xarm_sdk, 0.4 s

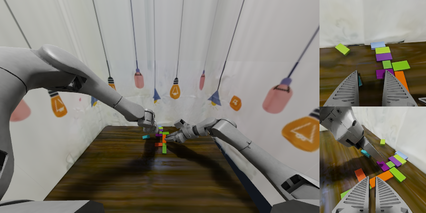R 380 -30 61, 39 64 -66, 86 -51 1, 15. L 456 73 50, 57 -6 -82, -10 -100 1, 71. Base. Camera -122 25 584, 89 0 -45, 0 -100 0
right.set_servo_cartesian([379.7, -30.3, 61.4, 179.1, -48.4, 59.8])
right.set_gripper_position(103)
left.set_servo_cartesian([455.5, 72.6, 50.2, 179.4, -34.9, -5.2])
left.set_gripper_position(501)
base.move(0.0, 0.0, 0.0)

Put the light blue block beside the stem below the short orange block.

right.set_servo_cartesian([377.9, -45.1, 70.0, 179.0, -48.8, 58.2])
right.set_gripper_position(116)
left.set_servo_cartesian([475.8, 65.8, 49.4, 179.7, -35.2, -4.0])
left.set_gripper_position(511)
base.move(-0.1, 0.2, 0.0)
